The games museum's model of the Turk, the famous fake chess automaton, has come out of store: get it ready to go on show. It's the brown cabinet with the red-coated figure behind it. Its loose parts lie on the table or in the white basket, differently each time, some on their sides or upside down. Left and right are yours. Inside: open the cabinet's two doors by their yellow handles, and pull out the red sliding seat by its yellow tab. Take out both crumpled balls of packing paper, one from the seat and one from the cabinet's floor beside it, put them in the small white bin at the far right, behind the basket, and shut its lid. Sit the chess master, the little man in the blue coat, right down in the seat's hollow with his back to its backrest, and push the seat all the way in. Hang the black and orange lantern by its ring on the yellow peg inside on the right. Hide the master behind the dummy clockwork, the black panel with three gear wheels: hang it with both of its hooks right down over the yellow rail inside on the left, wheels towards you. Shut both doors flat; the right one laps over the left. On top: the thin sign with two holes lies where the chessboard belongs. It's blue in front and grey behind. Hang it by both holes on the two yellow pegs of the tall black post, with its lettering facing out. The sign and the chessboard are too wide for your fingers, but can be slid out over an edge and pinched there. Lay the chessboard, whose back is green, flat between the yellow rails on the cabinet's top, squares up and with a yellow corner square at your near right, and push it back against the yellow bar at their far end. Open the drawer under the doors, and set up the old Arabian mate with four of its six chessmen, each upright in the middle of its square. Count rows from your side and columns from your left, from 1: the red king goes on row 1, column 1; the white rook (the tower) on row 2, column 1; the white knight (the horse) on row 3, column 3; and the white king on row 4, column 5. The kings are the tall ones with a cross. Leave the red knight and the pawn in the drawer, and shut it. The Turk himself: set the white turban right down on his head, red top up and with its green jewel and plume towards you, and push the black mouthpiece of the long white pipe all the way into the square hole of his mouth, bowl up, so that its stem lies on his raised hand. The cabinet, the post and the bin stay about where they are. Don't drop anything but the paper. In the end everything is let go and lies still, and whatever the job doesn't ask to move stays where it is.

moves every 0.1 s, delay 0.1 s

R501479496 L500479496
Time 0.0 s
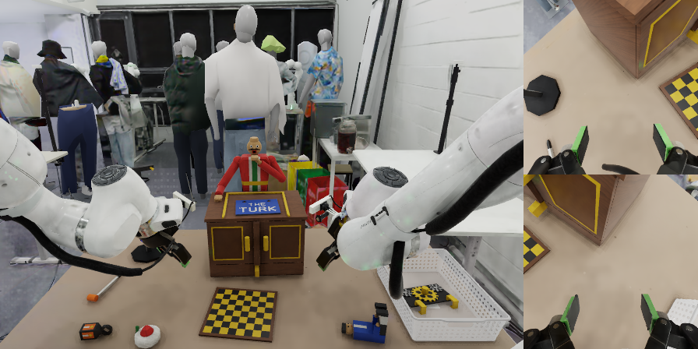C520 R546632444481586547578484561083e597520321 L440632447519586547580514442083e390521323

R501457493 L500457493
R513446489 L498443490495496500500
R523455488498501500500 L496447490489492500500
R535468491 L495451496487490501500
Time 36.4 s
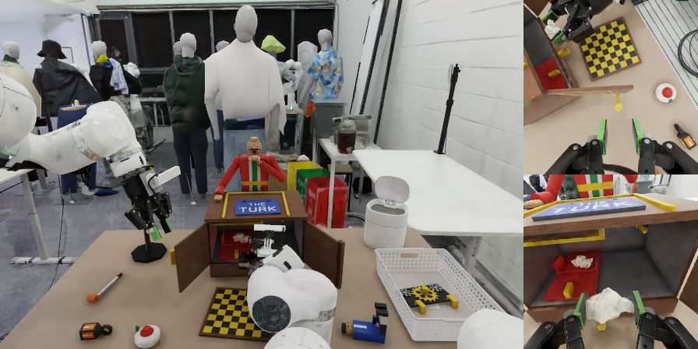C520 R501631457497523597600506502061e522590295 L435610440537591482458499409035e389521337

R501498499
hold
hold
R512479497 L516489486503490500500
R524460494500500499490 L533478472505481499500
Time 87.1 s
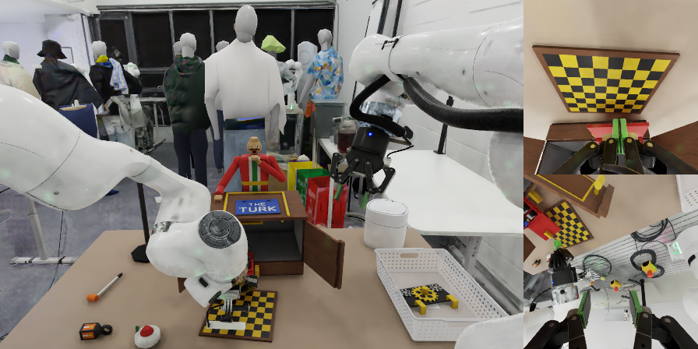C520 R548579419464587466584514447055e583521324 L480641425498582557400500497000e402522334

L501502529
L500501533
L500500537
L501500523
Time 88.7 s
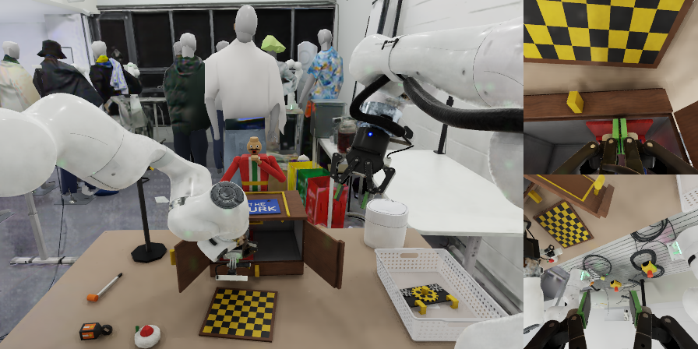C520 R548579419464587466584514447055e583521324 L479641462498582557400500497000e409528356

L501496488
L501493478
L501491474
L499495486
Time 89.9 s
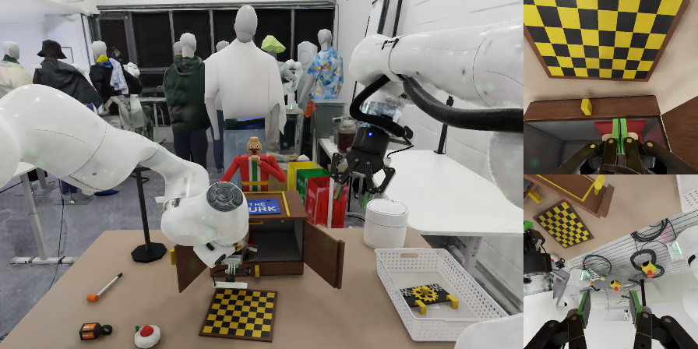C520 R548579419464587466584514447055e583521324 L480637449498582557400500497000e406524346

L500499494
L500499497
hold
hold
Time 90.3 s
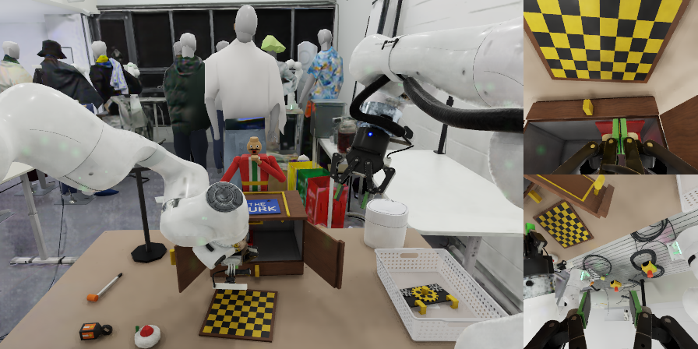C520 R548579419464587466584514447055e583521324 L480636448498582557400500497000e404523343

hold
L489487483499493492500
L479473467498486484500
L469464456497484481500
L469468458496484481500
L469478462491484480514
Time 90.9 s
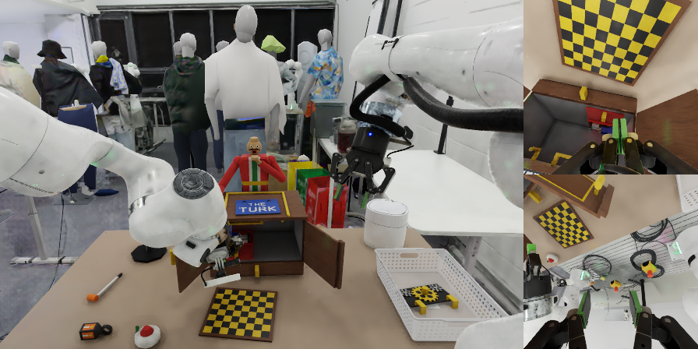C520 R548579419464587466584514447055e583521324 L470624433507584554407525473000e391522323

L463482464488484479510
L457487466483485480522
L456491469481486480514
L457496474479488481526
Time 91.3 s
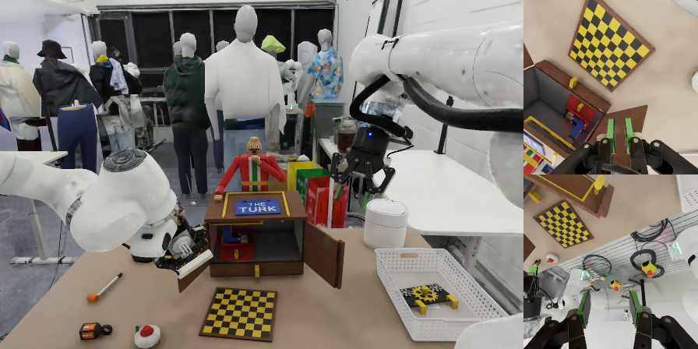C520 R548579419464587466584514447055e583521324 L455618421519589541425540448018e373526306

L455498477480489482517
L453499477480489482520
L451498478480488481511
L448500479480489482511
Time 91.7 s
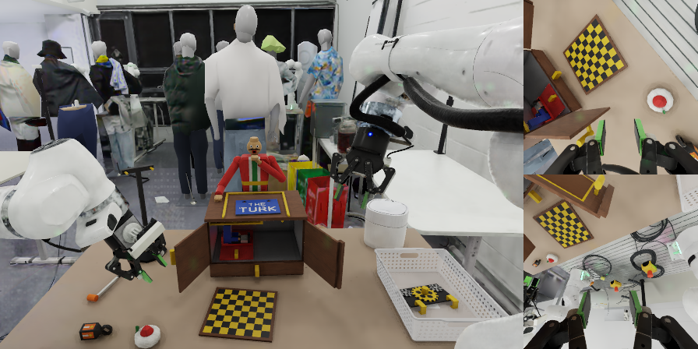C520 R548579419464587466584514447055e583521324 L436617411539590518448538423043e356537295

L447501482481489482500
L447504485482489483500
L448506487483490483500
L449514492486490484500
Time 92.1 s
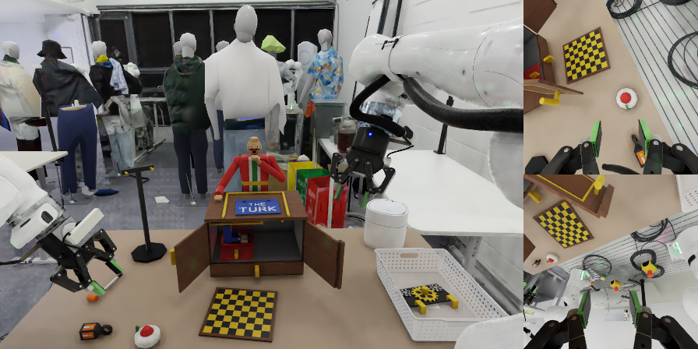C520 R548579419464587466584514447055e583521324 L414619403560580503472524407051e351545285

L449520497487489484500
L452529502489489486500
L454531506491490487500
L457534509493490488500e481493532
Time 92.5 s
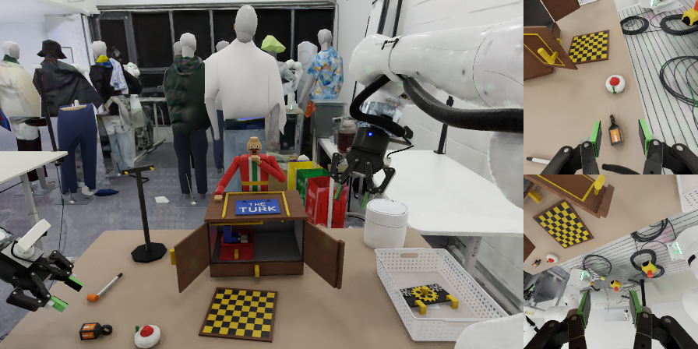C520 R548579419464587466584514447055e583521324 L394628402577564501493511401051e351544288

L459536510493490488500e475498535
L478533509495493491500
L496530508497496495500
L506522507498497497500
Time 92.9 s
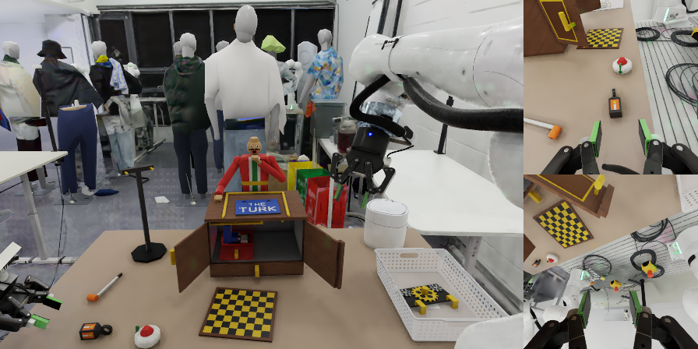C520 R548579419464587466584514447055e583521324 L382642405586552506506501400051e343543299

L501517504499497498500
L498508501
L498503501
hold
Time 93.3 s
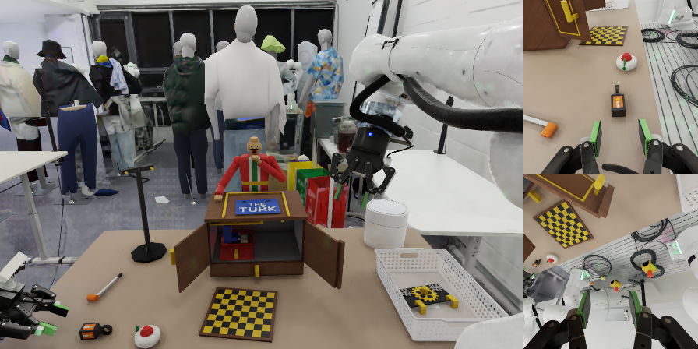C520 R548579419464587466584514447055e583521324 L383646406587550507508500400051e340544303

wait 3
L512508502
L525516503
L528517503
L521513503
